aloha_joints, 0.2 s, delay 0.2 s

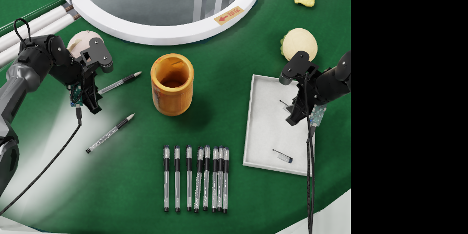R joints -9 122 -88 21 53 -69, 453 -298 41, 20 24 -95, -77 64 0, 25. L joints -10 134 -106 -17 58 60, 490 170 24, 15 -27 -95, 88 48 0, 20. Camera 7 -9 850, 45 -1 -89, 0 -100 2
[-0.181, 2.335, -1.857, -0.298, 1.017, 1.052, 0.24, -0.156, 2.136, -1.541, 0.362, 0.927, -1.202, 0.30]

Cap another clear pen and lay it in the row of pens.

[-0.177, 2.314, -1.866, -0.362, 1.007, 1.069, 0.25, -0.156, 2.136, -1.541, 0.362, 0.927, -1.202, 0.31]
